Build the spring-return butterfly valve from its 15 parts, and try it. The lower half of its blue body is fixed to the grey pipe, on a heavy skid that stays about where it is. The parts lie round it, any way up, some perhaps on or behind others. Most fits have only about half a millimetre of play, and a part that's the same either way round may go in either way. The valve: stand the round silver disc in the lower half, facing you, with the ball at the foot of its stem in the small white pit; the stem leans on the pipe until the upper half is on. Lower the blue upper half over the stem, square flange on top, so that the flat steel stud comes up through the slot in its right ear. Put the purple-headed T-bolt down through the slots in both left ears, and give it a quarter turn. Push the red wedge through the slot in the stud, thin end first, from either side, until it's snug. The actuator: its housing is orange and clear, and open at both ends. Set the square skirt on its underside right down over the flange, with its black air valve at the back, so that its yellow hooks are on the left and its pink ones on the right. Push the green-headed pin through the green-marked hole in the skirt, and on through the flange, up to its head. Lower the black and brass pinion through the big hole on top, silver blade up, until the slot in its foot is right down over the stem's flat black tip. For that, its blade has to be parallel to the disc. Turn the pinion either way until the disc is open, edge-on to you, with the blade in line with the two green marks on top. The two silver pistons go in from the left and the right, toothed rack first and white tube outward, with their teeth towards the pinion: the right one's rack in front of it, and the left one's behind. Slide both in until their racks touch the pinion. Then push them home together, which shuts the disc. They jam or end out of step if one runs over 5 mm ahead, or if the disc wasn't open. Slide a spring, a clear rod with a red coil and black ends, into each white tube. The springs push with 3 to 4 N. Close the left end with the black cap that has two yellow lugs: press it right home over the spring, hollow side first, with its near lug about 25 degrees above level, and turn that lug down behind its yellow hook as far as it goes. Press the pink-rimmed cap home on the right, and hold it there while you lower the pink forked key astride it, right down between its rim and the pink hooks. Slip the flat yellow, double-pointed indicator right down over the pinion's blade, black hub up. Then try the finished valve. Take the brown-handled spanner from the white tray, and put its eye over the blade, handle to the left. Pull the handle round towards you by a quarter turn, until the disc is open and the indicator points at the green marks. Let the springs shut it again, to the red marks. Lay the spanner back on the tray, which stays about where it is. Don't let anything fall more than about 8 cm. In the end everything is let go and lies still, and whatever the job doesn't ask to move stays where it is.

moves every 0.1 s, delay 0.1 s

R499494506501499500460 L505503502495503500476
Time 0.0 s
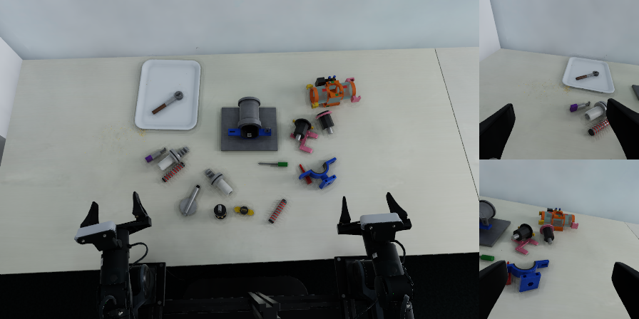C570 R581701301499527596598484506100 L428699298480520596597490522100

R497489513502499501460 L510506504491506499476
R487481524504494502460 L517510507484510499488
R477474533507489503476 L523512509479513499500
R459475535507482506489 L531517510473517501500
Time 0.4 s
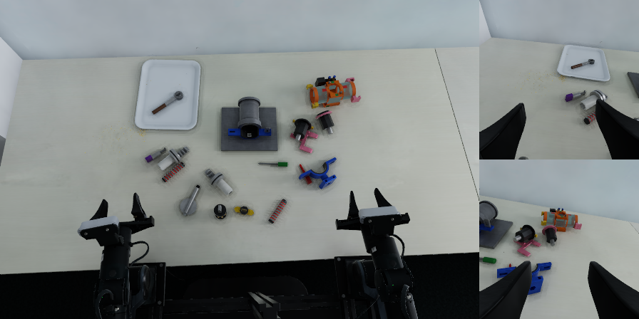C570 R579700305495528596598485509049 L431703300487532594598491516077

R447480533505477509500 L536521510469519502500
R446488524502477511500 L540525508467521504500
R450494516500478512500 L542528506467521505500
R461497509499482509500 L544532502467521507500
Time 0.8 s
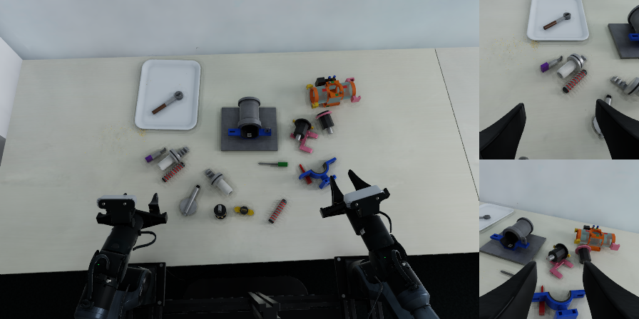C570 R563696314472525593595494531043 L442710303506564577600495496077

R467499503498484508500 L545535499467522509500
R480498501499490504500 L542535494470521510500
R490496502500495503500 L539534491473519510500
R496496503 L532531490478516509500
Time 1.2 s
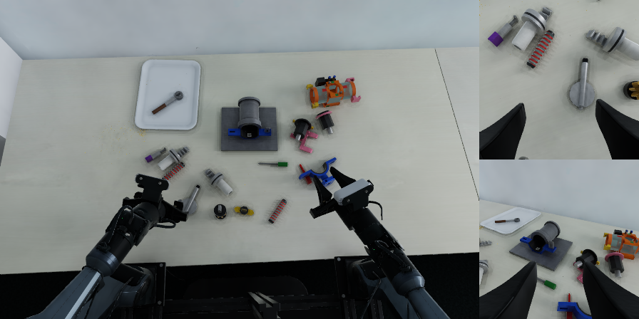C570 R554697314457525587589500545043 L456722302514588545596499474077

R498496502 L526528490481513508500
R498496502 L516524495488508506500
R498496502 L509519501495504503500
R499497502 L505512503
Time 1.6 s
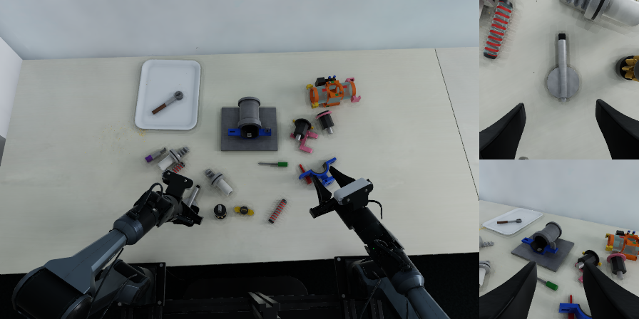C570 R554696315456525586589501546043 L463732300510597524592500461077

R499498501 L504506504
L502503502
L501502500
L501502500
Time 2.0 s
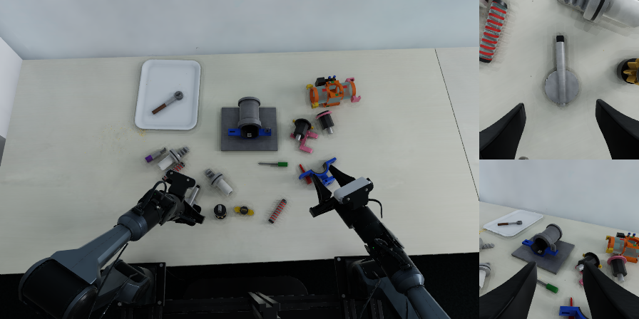C570 R554696315455524586589501546043 L464733300510596524592500461077

L501502500
L501502500
hold
hold
hold
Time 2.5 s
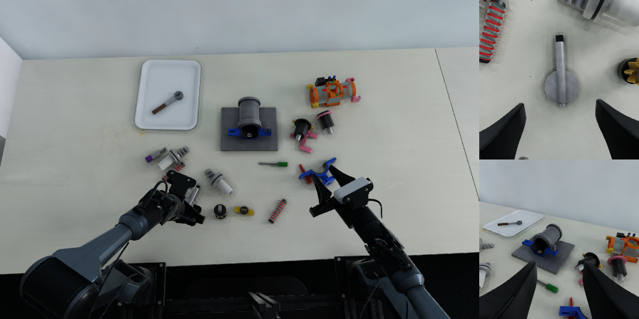C570 R554696315455524586589501546043 L464734301510597524592500460077

hold
L503510503
L505519505
L505520505
L504518504
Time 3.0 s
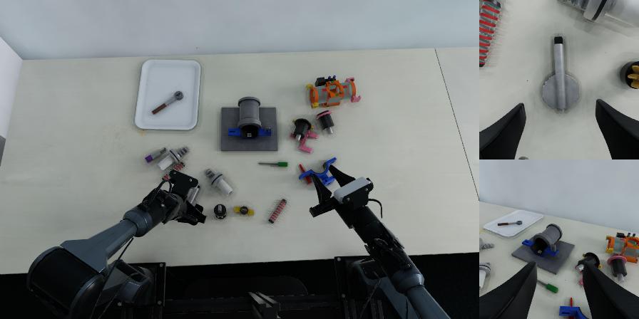C570 R554696315455524586589501546043 L465738302510597524592500460077

L502515504
L501514503
L501512503
L500510502
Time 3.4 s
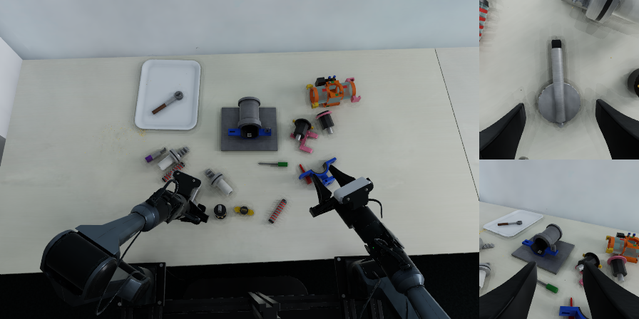C570 R554696315455524586589501546043 L466743303510597524592500460077

L499508502
L499508502
L499508502
L498507501
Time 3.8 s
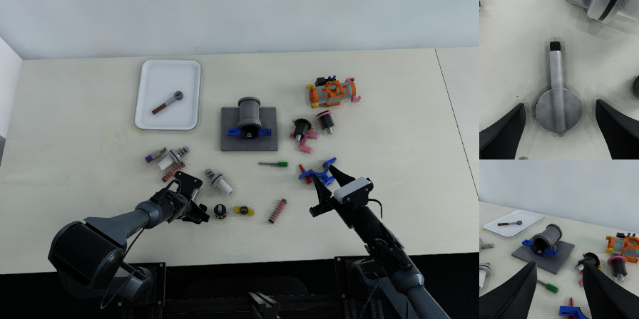C570 R554696315455524586589501546043 L467746304510597524591500459077

L498504501
L498502500
L497501500
L497501499
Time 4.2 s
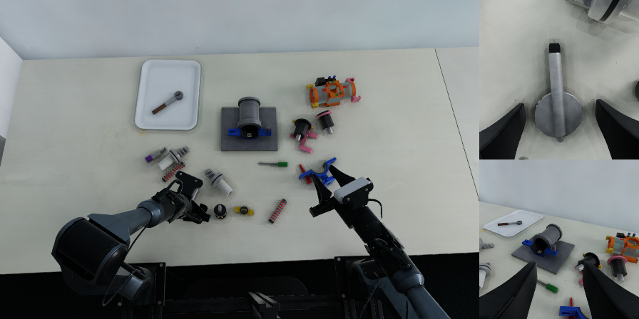C570 R554696315455524586589501546043 L467747304511596524591500459077

L497501499
L498501499
L498501499
L498501499
L498501499499499500460
L498501499499499500460
L497501499499499500460
L498501498499500500460
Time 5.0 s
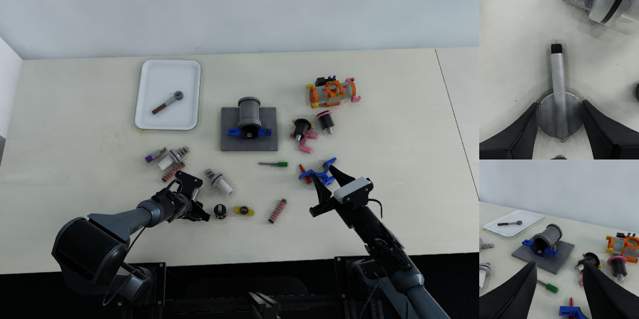C570 R554696315455524586589501546043 L467747304511596525592500460048

L498501498499500500460
L498501498499500500460
L499501498
L499501498
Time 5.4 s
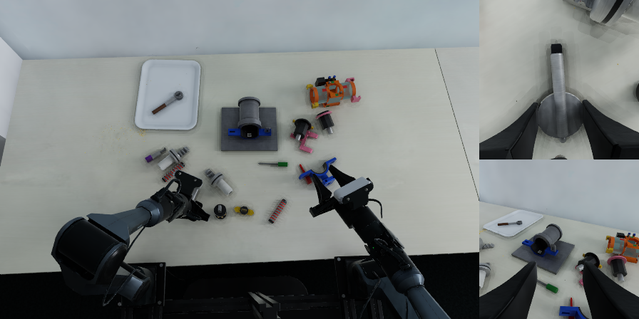C570 R554696315455524586589501546043 L467747304511596524592499460048

L499501498
L499501498
L498501498
L498501498
L499501498
L499501498
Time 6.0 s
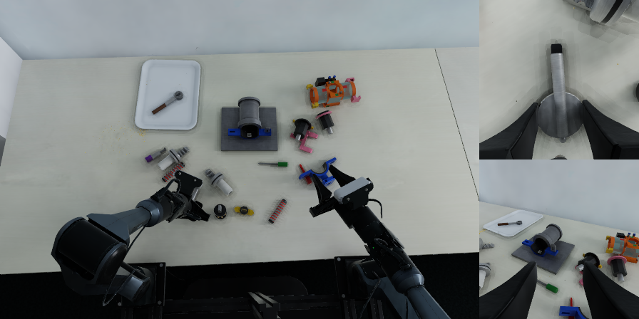C570 R554696315455524586589501546043 L467747304511596524591499460048

R505497507498504499487 L499492498
R509493515495508499487 L499483497
R514490521489514501493 L505469505503503500490
R517490524484518503500 L512459515508507498490
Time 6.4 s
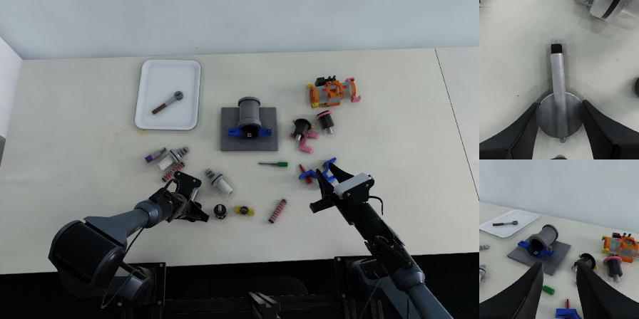C570 R555694318459526588591501542031 L466745303510597523592500460048

R510492518475518506500 L524449532517513495490
R501494510468516508500 L533444542523519493490
R484497496462510511500 L536438544526521493490
R469499484458503514500 L537434543528522494490
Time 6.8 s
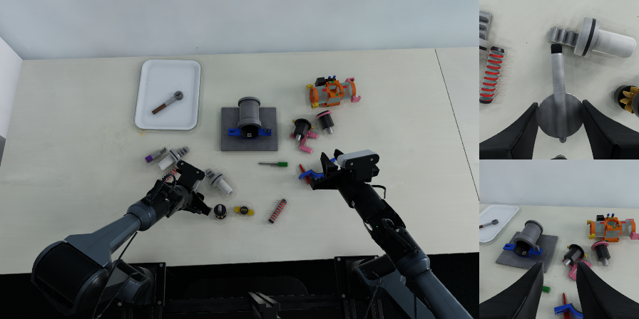C570 R557689325474547584596514522031 L471732311516592534586504449048

R454501480457496517500 L535434539527520495490
R445501481458493518500 L532435534526518495490
R439500492460491520500 L527441526523515496490
R437499501461491522500 L523446521521513496490
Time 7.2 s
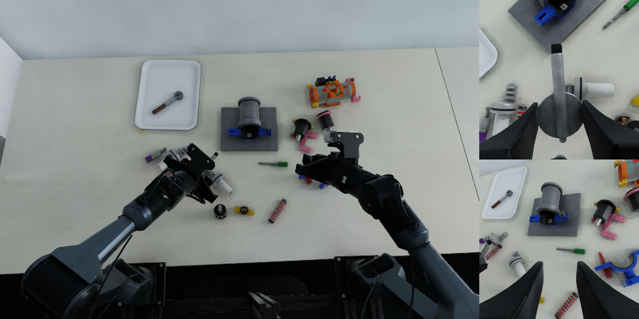C570 R542688321463575554592538511031 L479716323528581551574516435048

R435497513463491525500 L519455516517510497490
R436494521466492528500 L516462512514508497490
R442492527470492529500 L512470508510506497490
R449489529474492530500 L510476506508504496490
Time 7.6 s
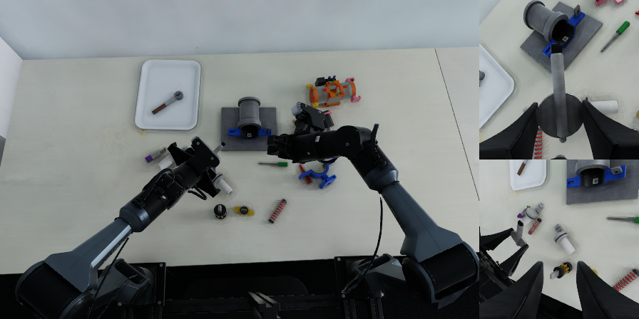C570 R521688326439578516579562497031 L483707327533574558568524431048

R456493523482493525500 L509480505506503496490
R462498516489495519500 L508481505505501496490
R471502506494497511500 L507482505505501496490
R477504500497498506500 L507481505505501496490
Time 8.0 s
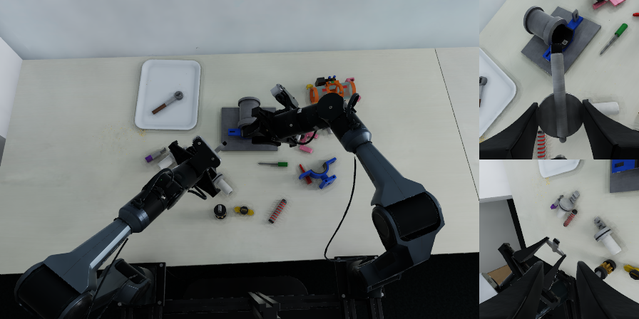C570 R507689335422563498562577485031 L483706327534573559566526430048

R485501497499498504500 L506485504504501497490
R492498499501499503500 L505490502503500498490
R496495500 L503495500
R498495501 L502498500
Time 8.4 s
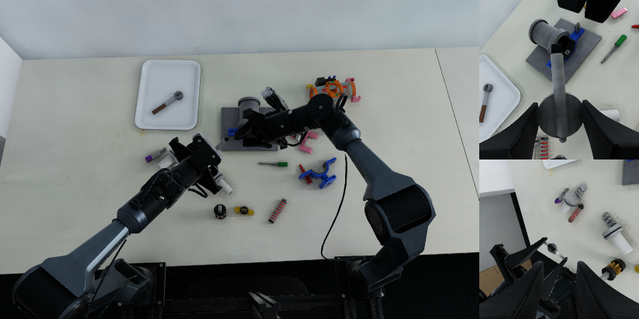C570 R502691334421561494561578485031 L485702328536570561566527430048

R498495500
R498495500
R498496500
R499497500
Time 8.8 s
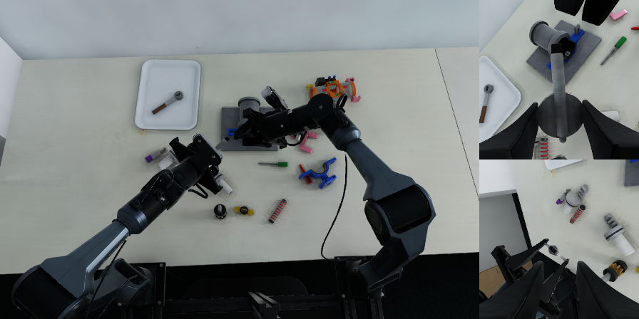C570 R502690334420560495560579485031 L485701328536570562567527431048

R499498499
hold
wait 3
R491503499502499499500
R483506500503498499500
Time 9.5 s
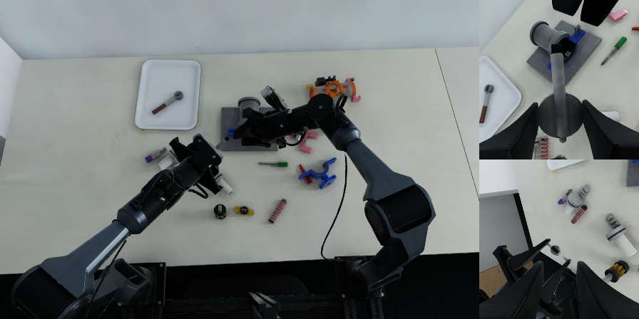C570 R501690334420559495559579485031 L485701328536570562567527431048

R481507500503498499500
R483511501
R487512502
R490512503
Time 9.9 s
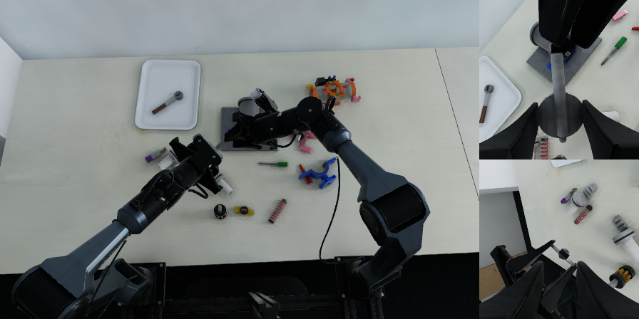C570 R496691333420560495560579489031 L485701328536570562567527431048

R491510503
R491509503
R493508503
R493508503
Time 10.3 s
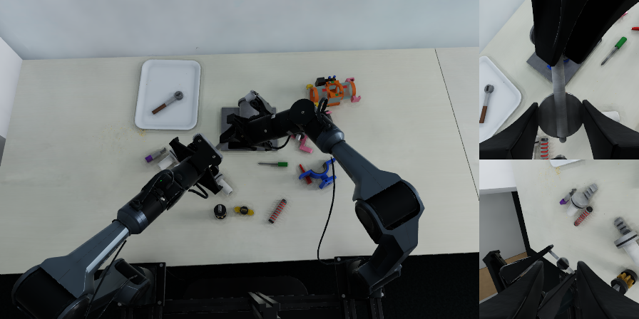C570 R493694333420560495560579489031 L485701328536570562567527431048

R493508502
R494507502
R496506502
R498504503
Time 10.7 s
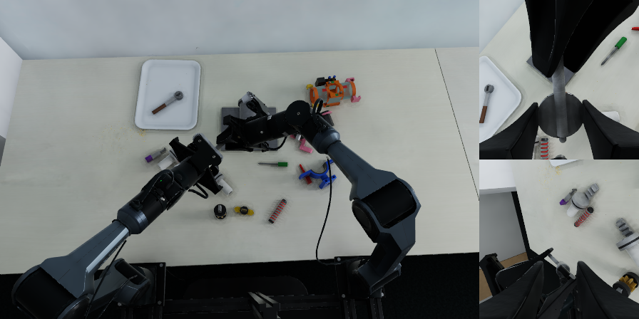C570 R491695333420560495560579489031 L485701328536570562567527431048

R499503502
R499503502
R500504502
R500503501
R500502501
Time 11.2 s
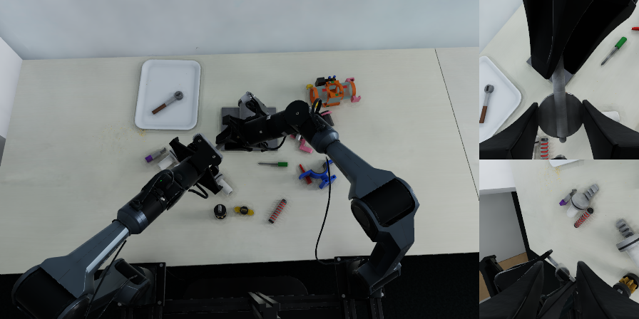C570 R491696333420560495560579489031 L485701328536570562567527431048

hold
hold
hold
R500500500500500500470
R500500500500500500470
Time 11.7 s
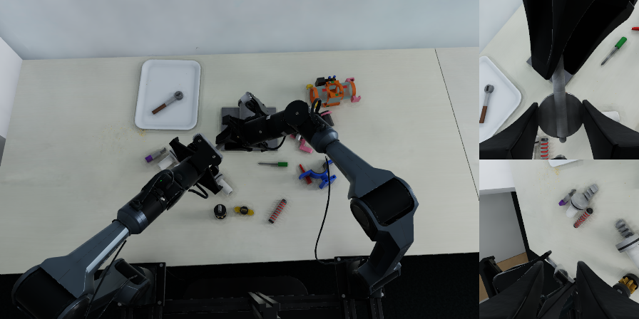C570 R491696334420560495561579489023 L485701328536570562567527431048

R500500500500500500484
R500500500500500500489
R500500500500500500489
R500500500500500500489
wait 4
L500501500500501500516
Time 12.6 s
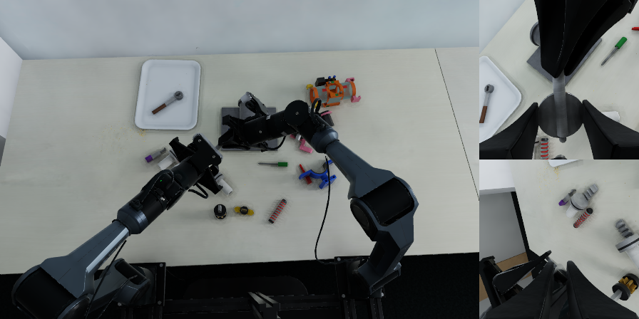C570 R491696334420560495561579489011 L485701328536570562567527431048

L500500500500500500516
L498497497500500500513
L495495494
L488484483
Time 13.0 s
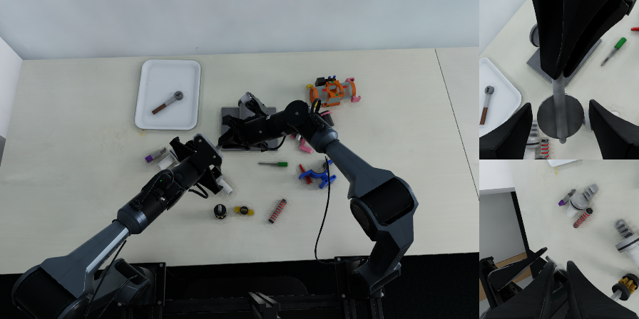C570 R491696334421561495561579489011 L485701328537569562566528430063

L482473473
L485480477
L490491486
L495499494
